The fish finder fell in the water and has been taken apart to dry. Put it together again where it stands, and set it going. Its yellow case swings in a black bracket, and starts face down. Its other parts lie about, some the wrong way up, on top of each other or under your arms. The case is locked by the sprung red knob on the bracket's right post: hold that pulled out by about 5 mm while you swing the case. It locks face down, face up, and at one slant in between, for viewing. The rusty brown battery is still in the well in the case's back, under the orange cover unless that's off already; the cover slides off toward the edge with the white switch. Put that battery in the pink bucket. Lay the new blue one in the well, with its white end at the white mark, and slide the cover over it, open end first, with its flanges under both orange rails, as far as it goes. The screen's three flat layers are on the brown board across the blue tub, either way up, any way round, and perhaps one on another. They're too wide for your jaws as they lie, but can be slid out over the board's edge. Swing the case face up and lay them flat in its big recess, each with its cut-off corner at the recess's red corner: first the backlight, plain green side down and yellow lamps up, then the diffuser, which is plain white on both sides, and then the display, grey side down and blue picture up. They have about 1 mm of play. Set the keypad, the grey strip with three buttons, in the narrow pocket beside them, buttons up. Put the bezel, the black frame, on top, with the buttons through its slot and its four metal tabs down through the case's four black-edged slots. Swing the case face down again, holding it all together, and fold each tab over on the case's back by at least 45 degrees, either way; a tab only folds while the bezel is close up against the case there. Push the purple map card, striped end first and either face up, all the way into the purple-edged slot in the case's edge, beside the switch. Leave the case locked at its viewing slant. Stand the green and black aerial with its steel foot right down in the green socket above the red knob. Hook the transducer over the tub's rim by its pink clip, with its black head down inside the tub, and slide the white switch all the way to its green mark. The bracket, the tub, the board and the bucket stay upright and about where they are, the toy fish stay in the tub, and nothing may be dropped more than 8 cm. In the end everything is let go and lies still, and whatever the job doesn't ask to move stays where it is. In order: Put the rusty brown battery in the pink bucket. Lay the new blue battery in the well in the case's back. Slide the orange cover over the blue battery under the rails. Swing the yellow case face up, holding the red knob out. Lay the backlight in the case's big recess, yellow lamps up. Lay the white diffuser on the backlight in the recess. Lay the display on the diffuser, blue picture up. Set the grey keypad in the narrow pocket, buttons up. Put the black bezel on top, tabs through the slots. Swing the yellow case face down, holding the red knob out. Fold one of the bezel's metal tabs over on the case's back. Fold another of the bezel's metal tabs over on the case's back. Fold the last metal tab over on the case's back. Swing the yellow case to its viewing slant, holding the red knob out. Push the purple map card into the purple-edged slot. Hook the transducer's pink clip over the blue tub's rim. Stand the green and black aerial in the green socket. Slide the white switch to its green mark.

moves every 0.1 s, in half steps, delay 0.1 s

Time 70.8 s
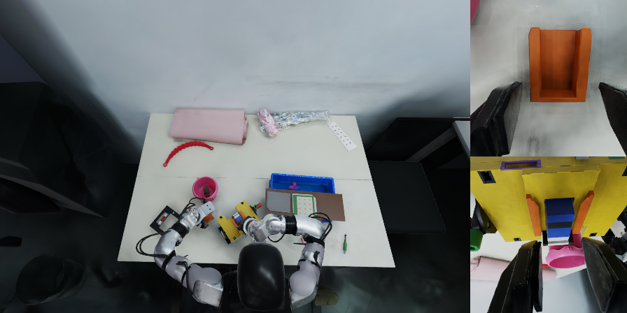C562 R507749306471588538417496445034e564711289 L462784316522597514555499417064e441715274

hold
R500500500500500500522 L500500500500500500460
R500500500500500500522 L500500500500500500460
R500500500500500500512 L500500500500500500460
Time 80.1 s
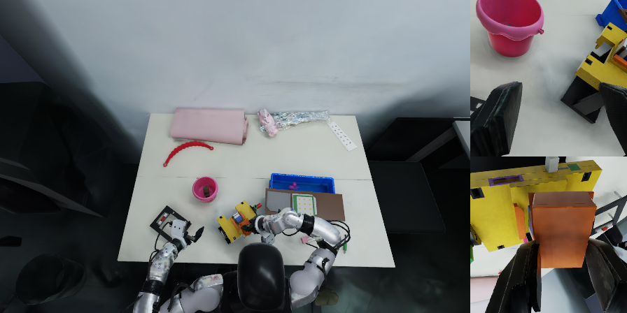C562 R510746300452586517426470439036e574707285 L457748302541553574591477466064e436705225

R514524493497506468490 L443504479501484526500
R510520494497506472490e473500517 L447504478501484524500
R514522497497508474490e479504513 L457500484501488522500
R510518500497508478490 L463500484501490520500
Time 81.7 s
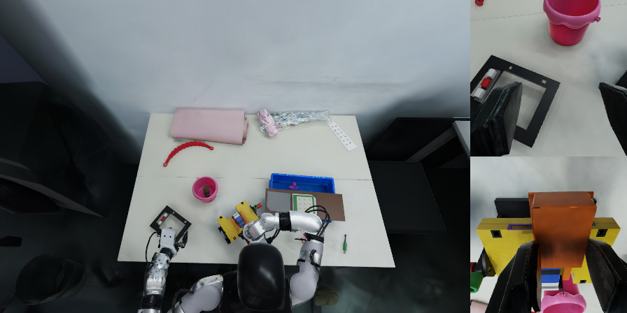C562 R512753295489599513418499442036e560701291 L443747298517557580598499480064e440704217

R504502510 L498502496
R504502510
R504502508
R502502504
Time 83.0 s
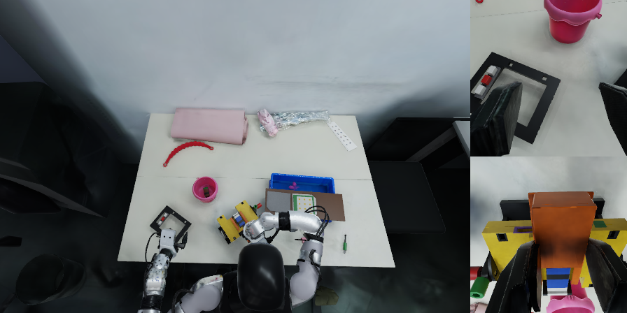C562 R512755296492599513417501444036e559702292 L442747297516558580598499481064e440703217

R491506514
R489502517
R487500519
R485500523
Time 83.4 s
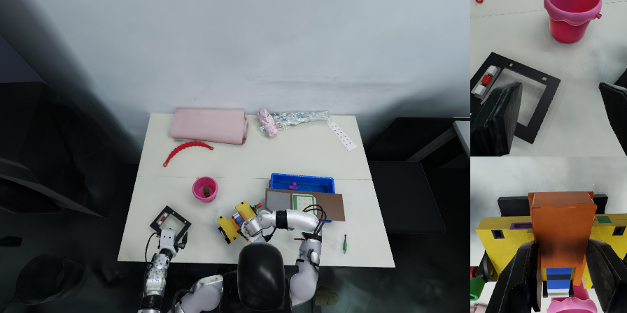C562 R511756299492599513417501445036e557701292 L442747297516558580598499481064e440703217

R481500527
R477498533
R477498533
R481498533
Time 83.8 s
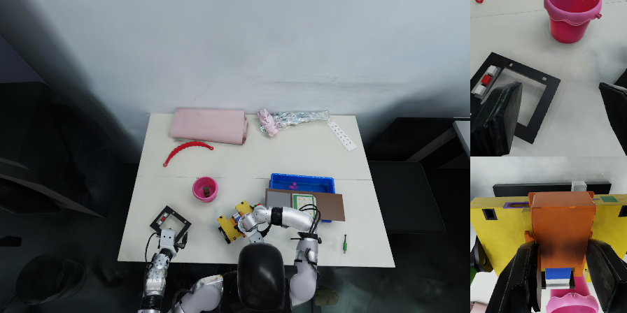C562 R507756304492599513417501445036e552701293 L442747297516558580598499481064e440703217

R489498521
R491496516
R491496514
R489498515
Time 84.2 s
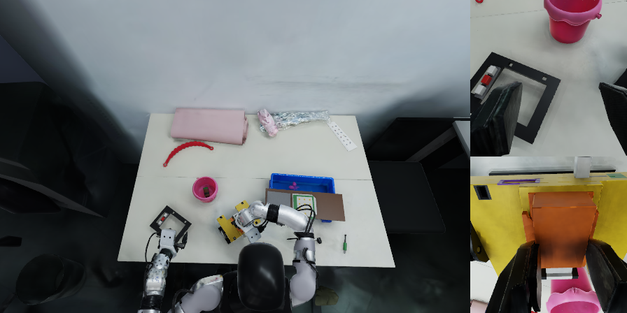C562 R505756307492599513417500445036e549701293 L442747297516558580598499481064e440703217

R491498514
R491498514
R491496514
R491496514
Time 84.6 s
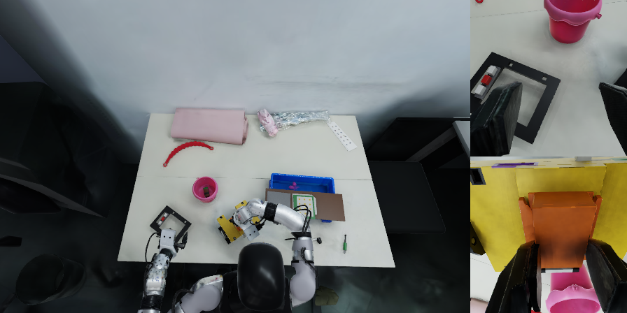C562 R504756309492599513417501445036e547701293 L442747297516558580598499481064e440703217

R494496510
R496498506
R498498502
R498496502
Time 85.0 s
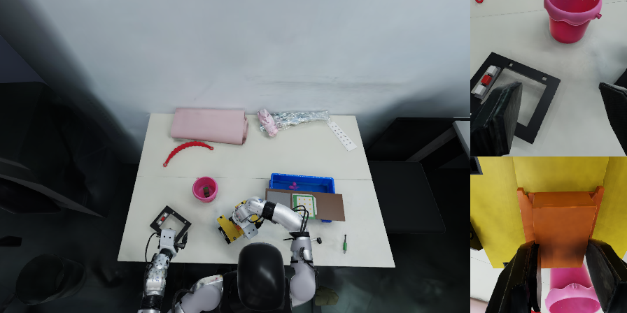C562 R503756310492599513417500444036e545700293 L442747297516558580598499481064e440703217

R498496502
R498496502
R498498502
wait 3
R498498502502500500514 L528508495506502506483
R498498502502500500513 L556516490513504513483
R500498502500500500511 L581520486517506517490
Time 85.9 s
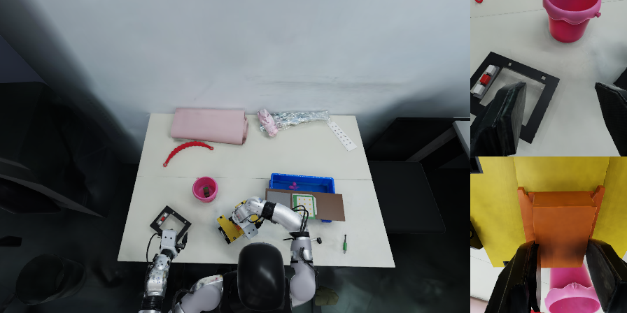C562 R503756311492599514417501444046e545700293 L445749296514556582598503481049e441705216

R502502496 L564514491513506513500
R502492494 L566512491515510515500
R502480494 L569516487519512517500
R504476494 L571514487519512517500
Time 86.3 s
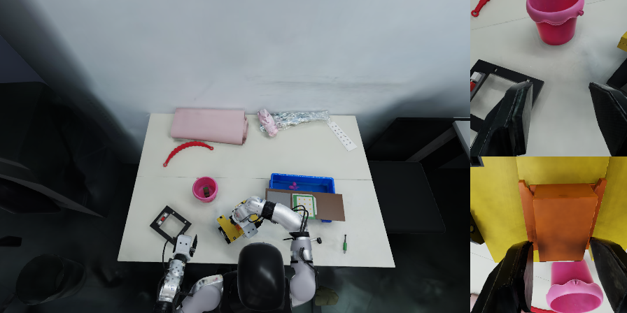C562 R503754311492599515417502444047e546699293 L456751294511550586596515479047e444709212

R510458502498508506500 L571516485521518519500e508516496
R514442509499518512500 L571514485525522523500e506516500
R519436525497528520500 L567516483529526523500
R520444535497534524500 L563514481529528523500
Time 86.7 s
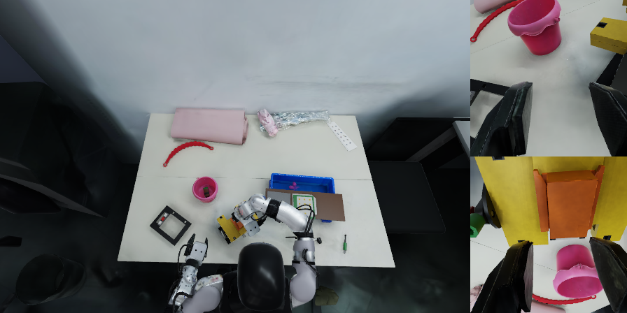C562 R505746313488598516413498451047e550695292 L465754293513539591590533473047e447713211

R522450543497538526500 L557514481527530523500
R522448547497540526500 L555514480525530523500
R522452545495540526500 L549512480525530523500
R522456543495540526500 L547512480525530521500
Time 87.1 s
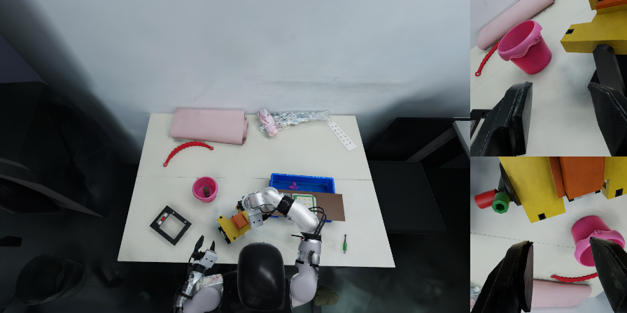C562 R510738321479596519405485472047e556693291 L472756290523527594578552466047e448717211

R520470537491542524500 L545510480525530521500
R522480535489542525500 L543510480525530521500
R521496529483542523500 L541510482525530521500
R523502527481542523500 L541512484525530521500
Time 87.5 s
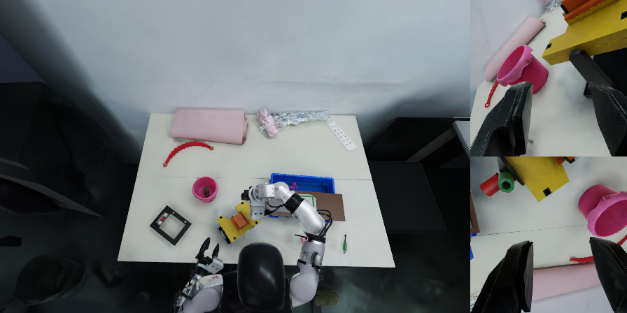C562 R514735328471593520405470500047e560694291 L478758289536515592561571465047e448721213

R521510523479540521500 L539512484525530523500
R523514521479540521500 L535512484525528523500
R523520517477540521500 L534510488525528523500
R523522513477540521500 L532510491525526523500
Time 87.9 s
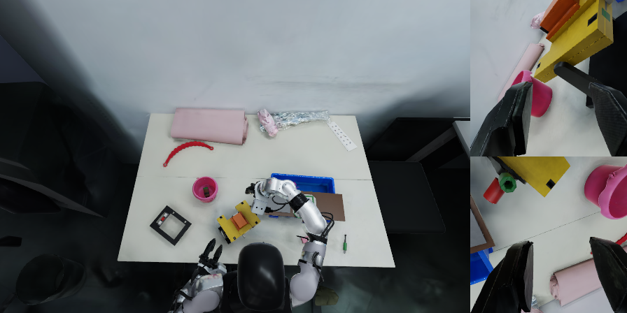C562 R517738330466592517410462523047e562697290 L482759288546508588545584469047e448724216

R522524507477538521500 L530510493525526525500
R522526501479538523500e534534490 L528510495525526525500
R524530491481538525500e547536482 L528508499525524527500
R523530485485538527500 L526508499525524527500
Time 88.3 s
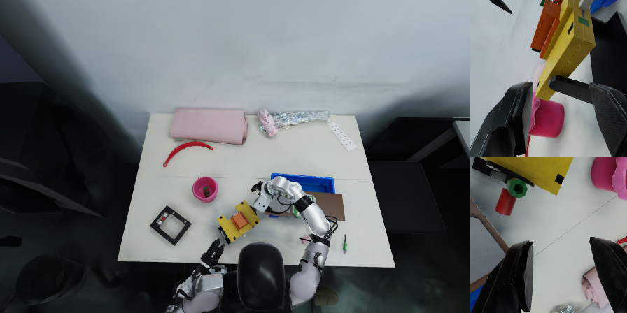C562 R523745330457589514426457552047e569702287 L486761289559502581524595481047e447728220

R525532475489536527500 L524508501525522527500
R522534465489534529500 L522508501525522525500
R511522471493522520500 L516506499517516515500
R493522478495514516500 L520506503513514513500
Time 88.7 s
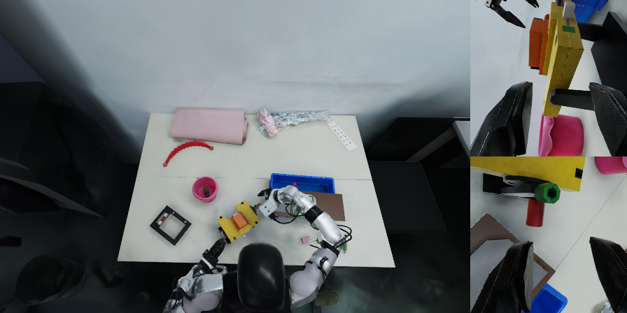C562 R527751326450584518443452566047e577707282 L488762291566500575508599493047e446731223

R489526486497512514500 L524504507513514511500
R497530488495514512500 L526502509513512511500
R498522490496510508500 L522504505508510508500
R494518494498504506500 L522502505502506504500
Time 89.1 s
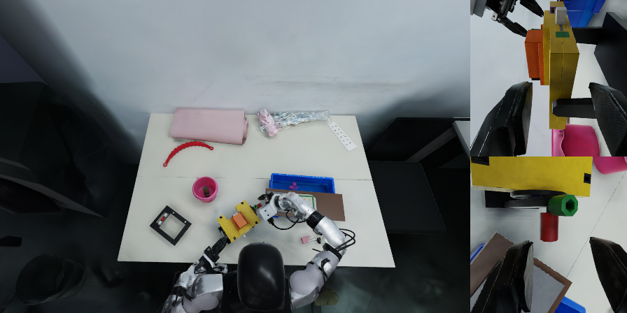C562 R526755324446582520450450570047e579709281 L490762293570500571501600499047e446732226

R492516498 L522502507
R490516500 L522500507
R492514500 L522496505
R494514500 L520496503
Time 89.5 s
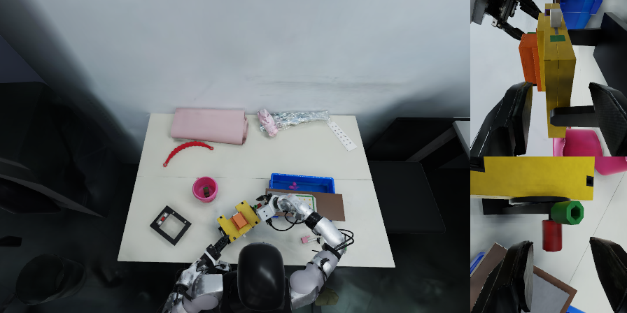C562 R524757324444581520452449571047e578711281 L492763295570501571499600499047e447734227

R494514500 L520496503
R492514498 L520496505
R494512498 L518496503
R498508498 L516496499
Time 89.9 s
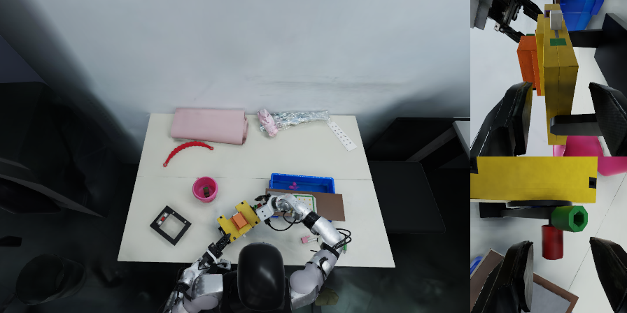C562 R523759325444581520451449571047e577712281 L494763296571501571499600499047e447735228

R500504498 L512496497
R500502496 L512494495
R500502496 L512494495
R500502496 L512494495
